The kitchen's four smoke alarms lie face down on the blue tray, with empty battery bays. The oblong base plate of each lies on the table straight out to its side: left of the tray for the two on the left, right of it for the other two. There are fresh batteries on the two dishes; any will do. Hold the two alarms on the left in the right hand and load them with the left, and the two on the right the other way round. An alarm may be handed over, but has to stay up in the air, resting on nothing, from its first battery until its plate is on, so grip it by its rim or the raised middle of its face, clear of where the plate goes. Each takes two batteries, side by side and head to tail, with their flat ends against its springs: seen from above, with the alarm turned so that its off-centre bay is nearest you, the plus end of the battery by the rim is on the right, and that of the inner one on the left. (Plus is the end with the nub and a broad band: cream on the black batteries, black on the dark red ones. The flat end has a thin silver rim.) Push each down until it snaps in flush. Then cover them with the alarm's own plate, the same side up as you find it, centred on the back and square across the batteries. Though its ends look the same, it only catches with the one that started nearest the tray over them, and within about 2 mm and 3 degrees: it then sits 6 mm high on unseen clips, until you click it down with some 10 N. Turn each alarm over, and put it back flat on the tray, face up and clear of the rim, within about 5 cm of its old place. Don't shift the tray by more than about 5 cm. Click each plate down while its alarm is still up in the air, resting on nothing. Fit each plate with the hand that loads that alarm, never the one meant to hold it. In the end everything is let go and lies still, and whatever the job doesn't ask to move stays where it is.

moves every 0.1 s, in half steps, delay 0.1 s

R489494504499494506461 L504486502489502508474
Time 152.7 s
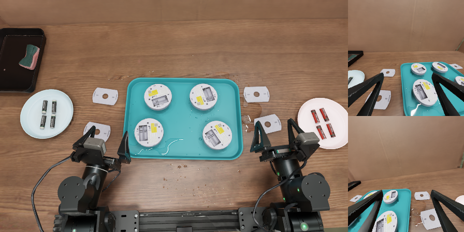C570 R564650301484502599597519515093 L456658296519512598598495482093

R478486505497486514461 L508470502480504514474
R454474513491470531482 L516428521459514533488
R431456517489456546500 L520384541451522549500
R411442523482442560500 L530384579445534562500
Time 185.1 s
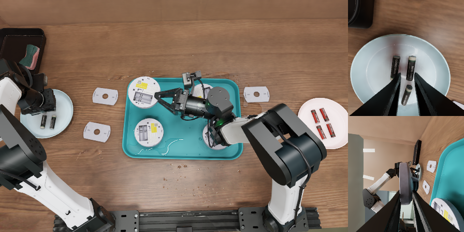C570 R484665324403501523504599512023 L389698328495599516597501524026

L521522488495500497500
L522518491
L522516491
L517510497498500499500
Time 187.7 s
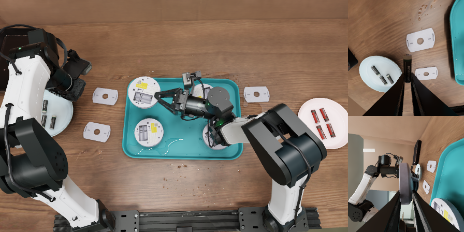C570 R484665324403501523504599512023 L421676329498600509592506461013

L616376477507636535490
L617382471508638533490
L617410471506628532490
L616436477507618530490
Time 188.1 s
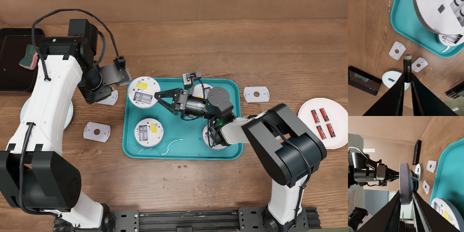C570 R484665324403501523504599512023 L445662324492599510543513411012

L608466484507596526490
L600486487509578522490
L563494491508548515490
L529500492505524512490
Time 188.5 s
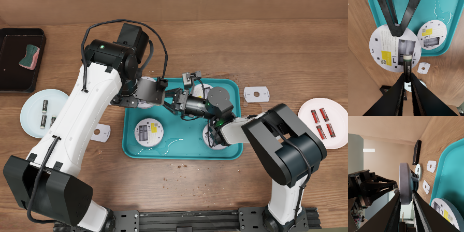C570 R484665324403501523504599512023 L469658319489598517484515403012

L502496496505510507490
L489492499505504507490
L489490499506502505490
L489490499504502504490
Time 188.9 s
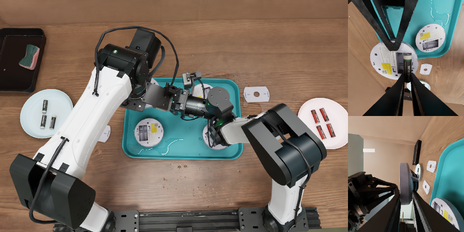C570 R484665324403501523504599512023 L472659319488598518478515404012

L491490500504504504490
L491490500505504503490
L492490498505502503490
L495488497
L496490500
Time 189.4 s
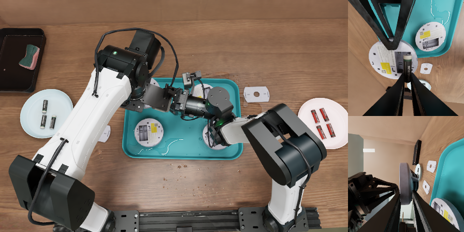C570 R484665324403501523504599512023 L471659318487597519476516404012

L499494502
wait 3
L501496503503500499490
L502492505504500500490
L502498505
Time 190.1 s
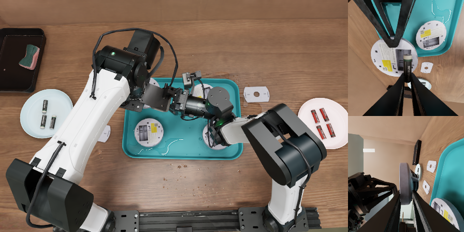C570 R484665324403501523504599512023 L471658319486597521476517404012

L502504505502500501490
L503510504497500501490
L502516501
L502518501494500504490
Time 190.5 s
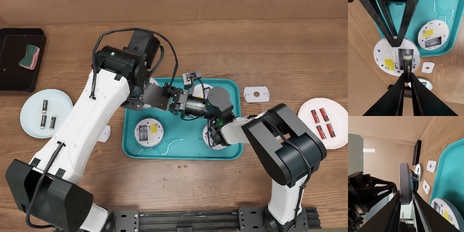C570 R484665324403501523504599512023 L471658320486597522476519405012

L504522502492500503490
L506524501492500503490
L510526498492500503490
L512526499492500503490
L512526499492500503490
L507528499492498503490
L504528500492498503490
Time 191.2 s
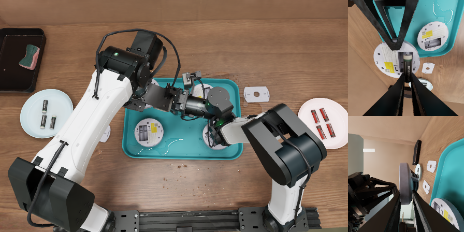C570 R484665324403501523504599512023 L472658319486597522475518405012

L504528500491496505490
L504530500489496504490
L504528500492496503490
L502524501493496501490
L503520499493496501490
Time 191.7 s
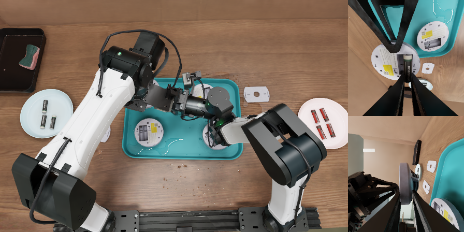C570 R484665324403501523504599512023 L472660319485597521474516405012

L503520499493496501490
L502520501493496501490
L502520501493496501490
L503516499495498502490
L504510500
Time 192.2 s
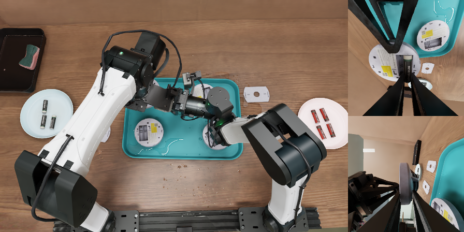C570 R484665324403501523504599512023 L472661320483597519475515404012

L505506498
L507504499
L507502499
L507502499
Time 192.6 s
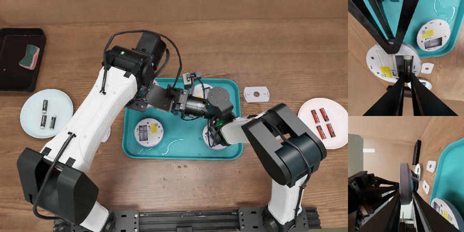C570 R484665324403501523504599512023 L472662320483597519476514404012

L507502499
L507500499
L505500498
L505500498
L505500498
L505500498
L505500498
L505500498
L505500498
L505500498
L504500497
L503500499
L504500500499500497514
L504500500499500497511
L503484499504500496508
L485466504513498502500
L475458506511498487500
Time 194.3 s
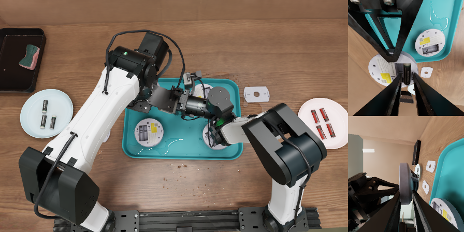C570 R484665325403501523504599512023 L475663319488598516475513404023

L471450504507502472500
L470452503509502478500
L471462506510500489500
L476472504509500500500
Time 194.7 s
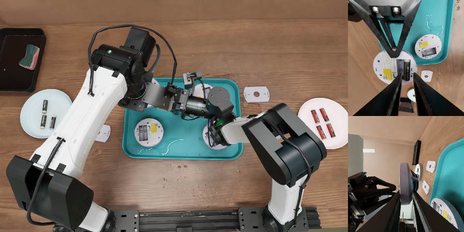C570 R484665325403501524504599512023 L475659318502599516476516404023

L472478506509498504500
L468478506510496507500
L465478507511496510500
L470480507509496509500
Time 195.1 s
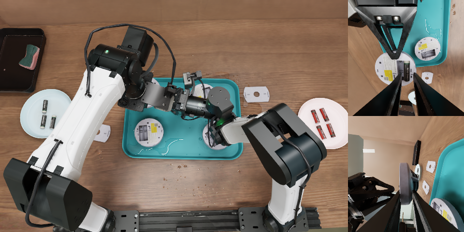C570 R484665325403501524504599512023 L476658318505599516475517405023

L477488506507496508500
L484494505504498506500
L490498502
L496498503
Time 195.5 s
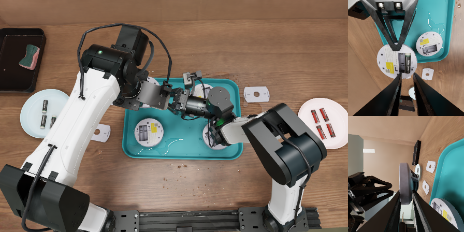C570 R484665325403501524504599512023 L473657318502598519475519405023

hold
hold
hold
L501510503496500496485
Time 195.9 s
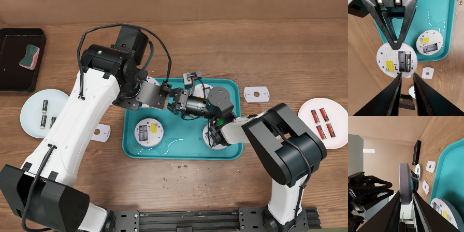C570 R484665325403501524504599512023 L472657319501598519475519405023

L499520506490500493485
L499528506487500494494
L508536506487502496500
L512546504484504497500
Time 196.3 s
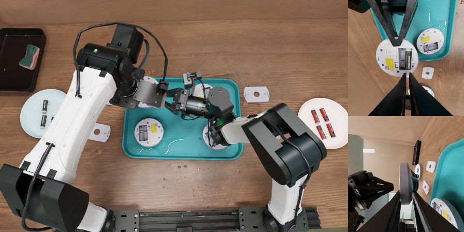C570 R484665325403501524504599512023 L471657319502598519477519405007

L511552501483502498500
L506558496480502499500
L503566490477500502500
L501578485472502502500
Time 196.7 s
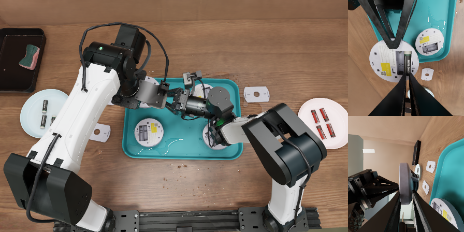C570 R484665325403501524504599511023 L471661320501599514476514404007

L501592480467502504500
R500494500 L502584479470500503500
R500486500 L502572479472500502500
R500482500 L502560479478500500500
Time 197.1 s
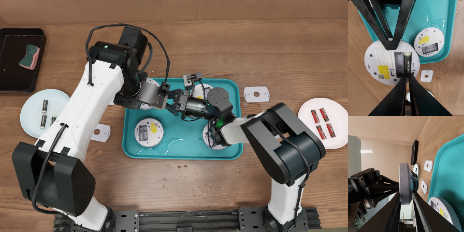C570 R485667325403503524506599509023 L471665320500600509475509404007

R498482499 L501558480479500501500
R498482499 L506538483485500499500
R500484500 L511516487493500496500
R499484502 L514494494501500494500
R499486502 L515476496508500493500
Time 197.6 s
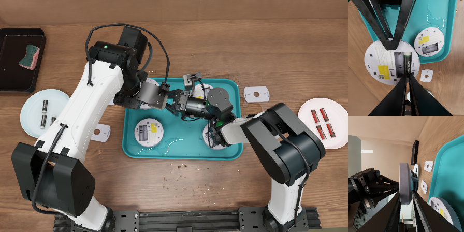C570 R484667325403503524506599510023 L471665320500600510475509404007

R499494502 L514464494511502492500
L513454491513502491500
R499510502 L523452489518498504500
R501522498493500496490 L533454487523494516500
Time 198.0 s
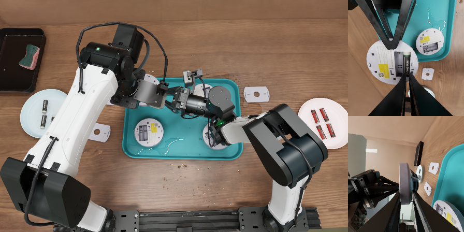C570 R484662325403499524502599514023 L471659320502599516476516404007

R501522498493500496490 L529474492516494517500
R501520498495500497490 L512488495508492511500
R501520498496500496490 L500498500504492506500
R501520498496500496490 L500500500501494503500
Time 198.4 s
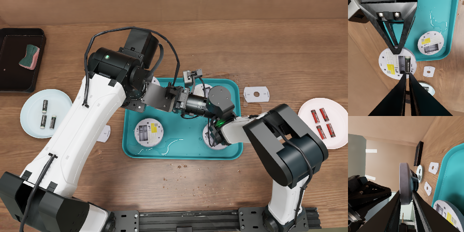C570 R484662325403499524502599514023 L475653318497597525474523406007

R501516498
R501512498 L504502500
R501512498 L504500500
R501512498 L504500500
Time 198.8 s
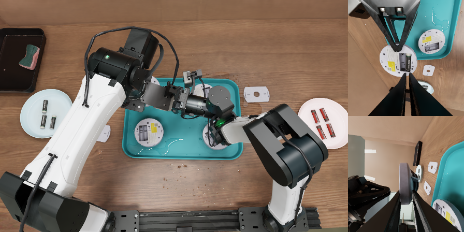C570 R484663325403500524503599512023 L474653318495596526476524406007

R501512498 L504500500
R501512498 L504500502
R501512498 L504500502
R501510498
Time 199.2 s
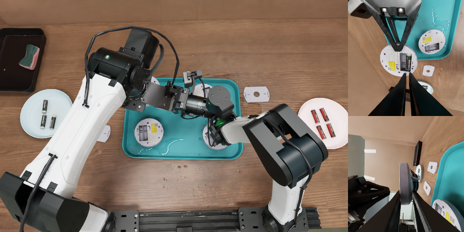C570 R484664325403500524503599512023 L474653318495596526477524406007

R501506498
R501504498 L502504501
L500504500
L500504500
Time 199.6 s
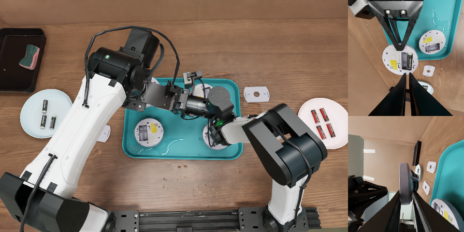C570 R484665325403501524504599512023 L474653318495596526477524406007

L500504500
L500504500
L500504500
L500504500
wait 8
L487512503494502495500
L474524507487506487500
L479526505486506488500
L488522501488506492500
L504512497494506495500
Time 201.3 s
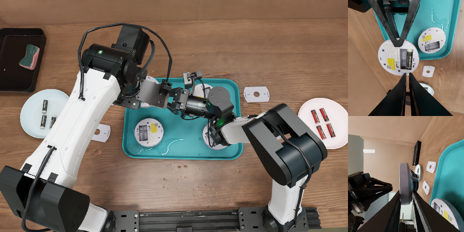C570 R484665325403501524504599512023 L471655320498598522477521405007

L501506498496504496500
L499504497
hold
hold
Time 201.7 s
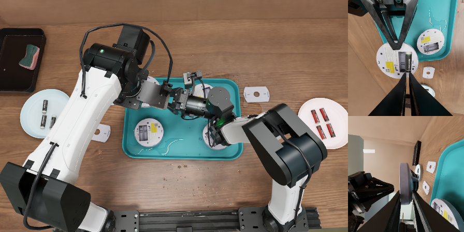C570 R484665325403501524504599512023 L472657319500598520474519405007

hold
hold
hold
hold
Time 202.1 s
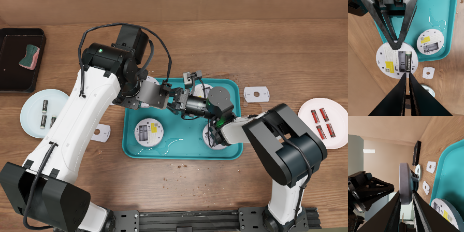C570 R484665325403501524504599512023 L472657319500598519475519405007

hold
hold
L497506501497500496500
L496514503494500490500
L498522504490500493500
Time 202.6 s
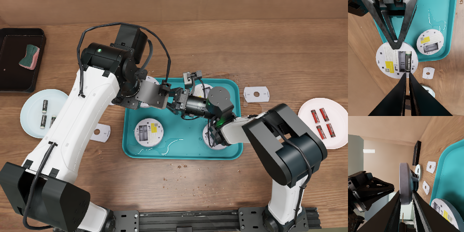C570 R484665325403501524504599512023 L472657319501598519475518405007

L502528501488500496500
L504532500489502499500
L503532499488502501500
L500540496487500503500
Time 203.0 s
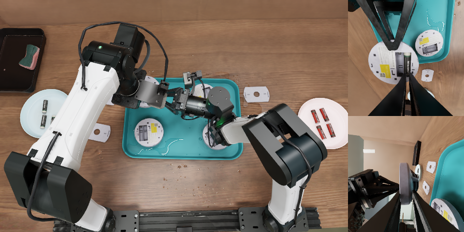C570 R484665325403501524504599512023 L471661320503599512475513404007

L497546492485500504500
R499494502 L494558486479500505500
R499486502 L492572480475500506500
R499480502506500505490 L492562480479500507500
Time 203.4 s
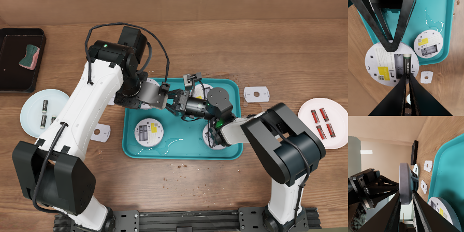C570 R485668325403504525506599508023 L472666320503600507475507403007

R497470501508500506490 L492550480484500505500
R496462503510500507490 L491540482486500506500
R496462503510500507490 L489540481486500506500
R496462503510500507490 L495516487496500504500
R496464503508500506490 L502492492504500502500
